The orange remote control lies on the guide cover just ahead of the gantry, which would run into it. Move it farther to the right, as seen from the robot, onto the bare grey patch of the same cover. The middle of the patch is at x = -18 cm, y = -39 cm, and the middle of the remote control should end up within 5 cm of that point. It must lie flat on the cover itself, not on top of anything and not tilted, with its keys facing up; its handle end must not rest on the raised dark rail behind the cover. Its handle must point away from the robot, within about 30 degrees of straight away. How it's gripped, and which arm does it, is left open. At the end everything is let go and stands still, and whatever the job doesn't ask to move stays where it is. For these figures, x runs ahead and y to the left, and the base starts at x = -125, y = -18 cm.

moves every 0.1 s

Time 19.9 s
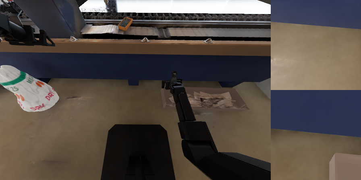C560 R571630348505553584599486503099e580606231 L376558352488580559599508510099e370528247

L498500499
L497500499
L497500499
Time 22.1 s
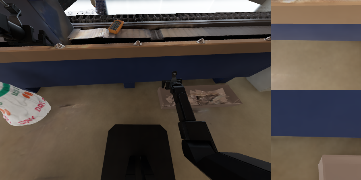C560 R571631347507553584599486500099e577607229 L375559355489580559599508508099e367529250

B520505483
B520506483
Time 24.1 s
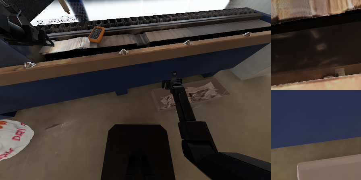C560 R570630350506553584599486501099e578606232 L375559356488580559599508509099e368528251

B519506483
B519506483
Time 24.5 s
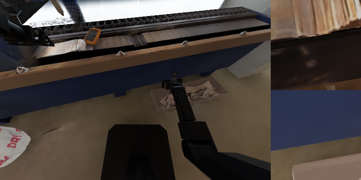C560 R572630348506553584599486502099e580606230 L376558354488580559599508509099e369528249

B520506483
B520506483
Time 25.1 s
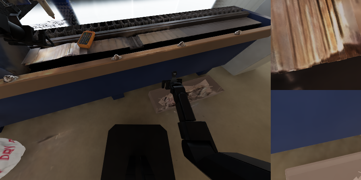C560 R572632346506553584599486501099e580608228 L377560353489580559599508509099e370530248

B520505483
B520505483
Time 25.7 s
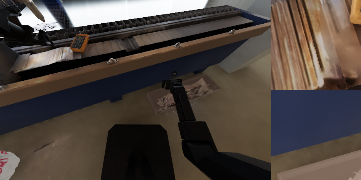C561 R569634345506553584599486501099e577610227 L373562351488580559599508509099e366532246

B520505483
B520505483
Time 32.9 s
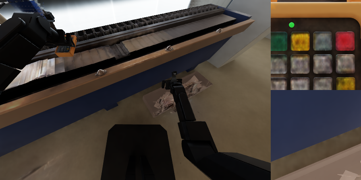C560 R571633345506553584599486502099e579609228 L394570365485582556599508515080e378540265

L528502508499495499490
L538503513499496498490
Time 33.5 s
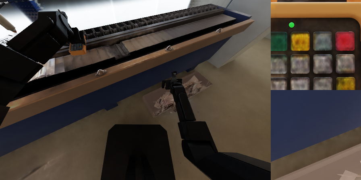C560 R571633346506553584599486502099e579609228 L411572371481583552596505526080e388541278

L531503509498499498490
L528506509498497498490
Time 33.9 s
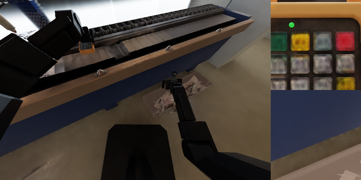C560 R571633346506553584599486502099e579609228 L422573375480585549595503532080e396541286

L531504510e520491520
L528504509499497499490e520488519
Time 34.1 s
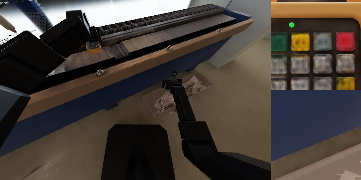C560 R571633346506553584599486502099e579609228 L430574376483585550595501532080e400540290

L524503509498494500490
L532504513498494498490
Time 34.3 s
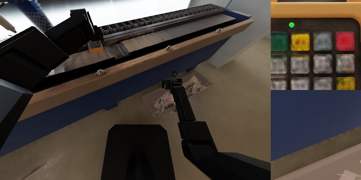C560 R571633346506553584599486502099e579609228 L434574378480586547592501538080e405538294

L530505509498498499490
L527506509498497499490
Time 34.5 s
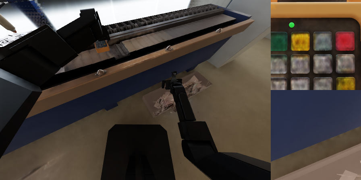C560 R571633345506553584599486502099e579609228 L442575380481587546592500538080e411538298

L523507510499493499490e529491517
L530508513498492498490e536490520
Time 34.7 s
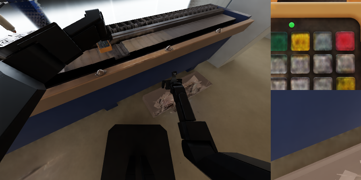C560 R571633346506553584599486502099e579609228 L446577382479587544590499544080e416537301

L527505508498497499490
L526507508
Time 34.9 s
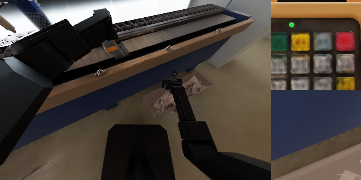C560 R571633345506553584599486502099e579609228 L453577384480588544590498544080e423536304

L521511508
L522513508
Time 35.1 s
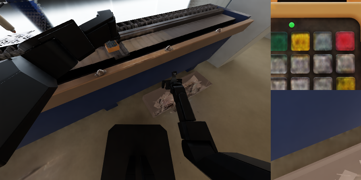C560 R571633346506553584599486502099e579609228 L455578385479588544589499545080e426536305

L519510504
L514511502
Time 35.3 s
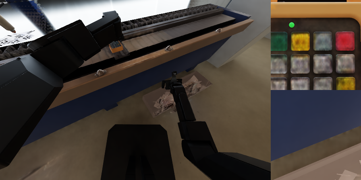C560 R571633346506553584599486502099e579609228 L461579387479587544589499545080e431537307

L508512503
L510513502e514501503
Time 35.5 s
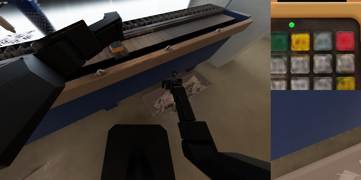C560 R571633346506553584599486502099e579609228 L461580388478587544589499546080e432537307

L514511501e514501503
L510509500
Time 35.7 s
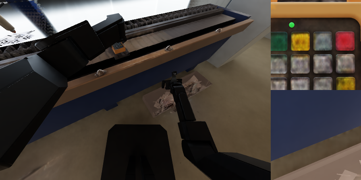C560 R571633346506553584599486502099e579609228 L465582388480588543589498545080e435537308

L506506502
L505507502
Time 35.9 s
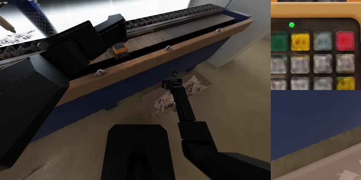C560 R571633346506553584599486502099e579609228 L466582388479588543589498546080e437537308

L506507501
L508508500
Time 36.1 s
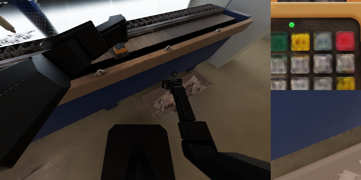C560 R571633346506553584599486502099e579609228 L467583389479588543589499546080e438537309

L506507500
L503506499
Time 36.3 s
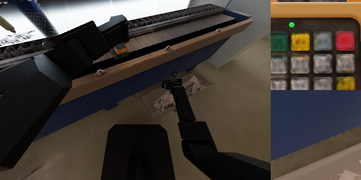C560 R571633346506553584599486502099e579609228 L468583389479588543589499545080e439537309

L500506499
L500506499
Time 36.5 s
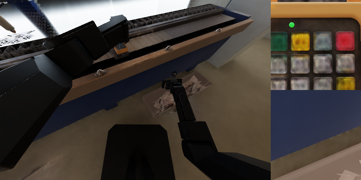C560 R571633346506553584599486502099e579609228 L468583389479588543589499546080e440537309

L500506498
L501505498
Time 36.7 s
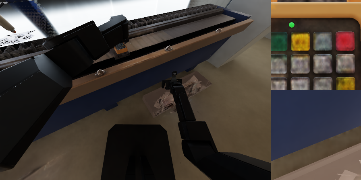C560 R571633346506553584599486502099e579609228 L468583389479588543589499546080e440537309

L501504499
L501503499
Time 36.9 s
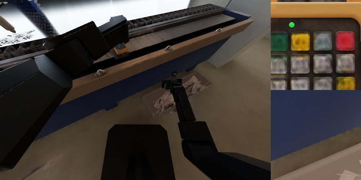C560 R571633346506553584599486502099e579609228 L468584389479588543589499546080e440538309

L501502499
hold
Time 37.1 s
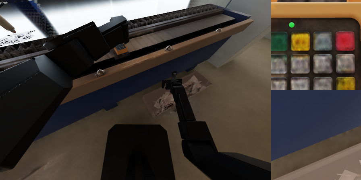C560 R571633346506553584599486502099e579609228 L468584389479588543589499546080e440538309

hold
L501503499
L502506499
L503507498
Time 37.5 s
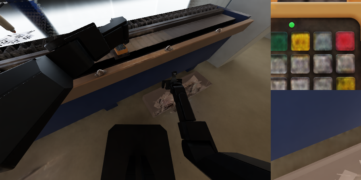C560 R571633346506553584599486502099e579609228 L468586389479588543589499546080e440539309

L502507498499500501490
L501506499
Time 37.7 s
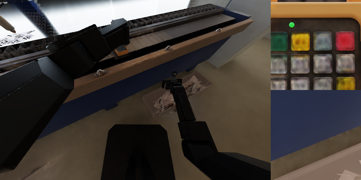C560 R571633346506553584599486502099e579609228 L469587388479588543589499546080e440540309

L500506500
L499506500
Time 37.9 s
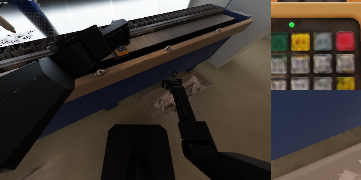C560 R571633346506553584599486502099e579609228 L469588388479588543589499546080e441540309

L499506499
L499504500
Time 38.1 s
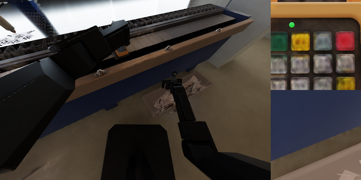C560 R571633346506553584599486502099e579609228 L469588388479588543589500546080e441540308

L499506500
L500500500
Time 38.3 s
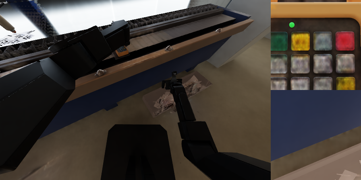C560 R571633346506553584599486502099e579609228 L469588389479588543589499546080e441540308

L500500500
hold
L499501499
L499500498
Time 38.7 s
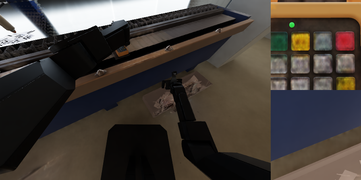C560 R571633346506553584599486502099e579609228 L469588389479588543589499546080e441540308

hold
hold
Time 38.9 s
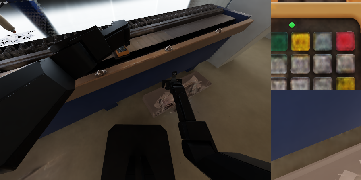C560 R571633346506553584599486502099e579609228 L469588388479588543589499546080e441540308

L498500500500500500520
L498500500500500500520
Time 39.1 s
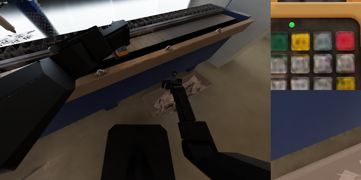C560 R571633346506553584599486502099e579609228 L469588388479588543589499546088e441540308

L498500500500500500519
hold
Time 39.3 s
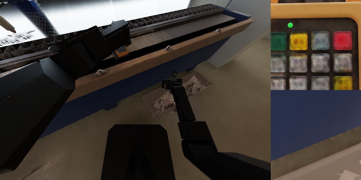C560 R571633346506553584599486502099e579609228 L469588388479588542589499546098e441540308

L498500500
L498500500
hold
L503487494
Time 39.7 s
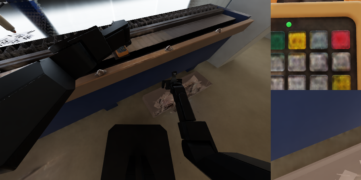C560 R571633346506553584599486502099e579609228 L470588387479589542589499546098e441540309

L506474487
L507459487503505501500
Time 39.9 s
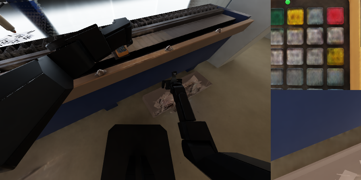C560 R571633346506553584599486502099e579609228 L473584384480589541589499545098e440537309

L503453488504507501500
L502455485503509502500
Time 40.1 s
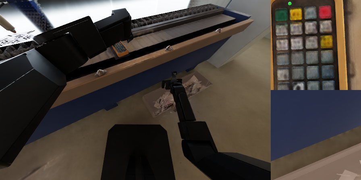C560 R571633346506553584599486502099e579609228 L474577382482589542591498542098e437534309

L505457483502512502500
L503472490502508501500
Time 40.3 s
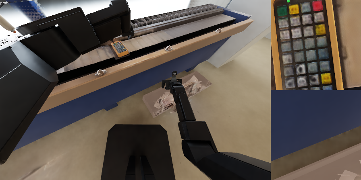C560 R571633346506553584599486502099e579609228 L476567378485588545594499534098e433527309

L498488498502502501500e493487499
L495500500e497494500
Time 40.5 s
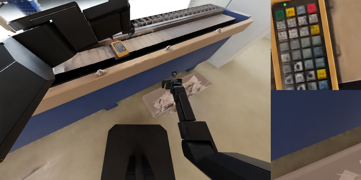C560 R571633346506553584599486502099e579609228 L477565378486588546595498532098e432525309

L493501500
L493497503
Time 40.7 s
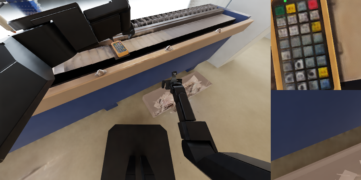C560 R571633346506553584599486502099e579609228 L477567377486588545595499532098e432525309

L494497502
L494498502
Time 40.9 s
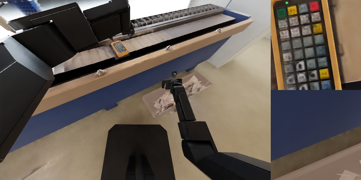C560 R571633346506553584599486502099e579609228 L476566377485588546595499532098e432525309

L496498501
L498500501
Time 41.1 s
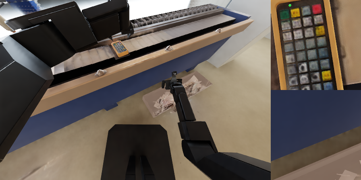C560 R571633346506553584599486502099e579609228 L476566378485588546594499533098e432525308

hold
hold
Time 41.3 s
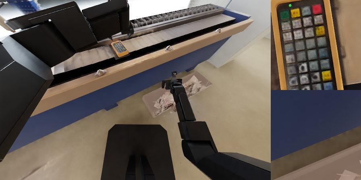C560 R571633346506553584599486502099e579609228 L476566378485588546594499533098e432525308

hold
hold
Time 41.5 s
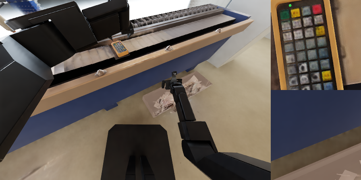C560 R571633346506553584599486502099e579609228 L476566378485588546594499533098e432525308

hold
hold
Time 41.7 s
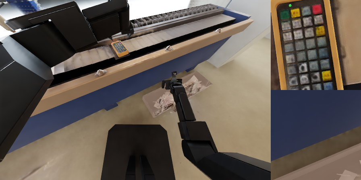C560 R571633346506553584599486502099e579609228 L476566378485588546594499533098e432525308

hold
hold
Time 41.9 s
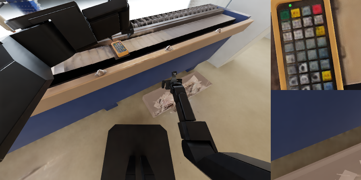C560 R571633346506553584599486502099e579609228 L475566378485588546594499533098e432525308

hold
hold
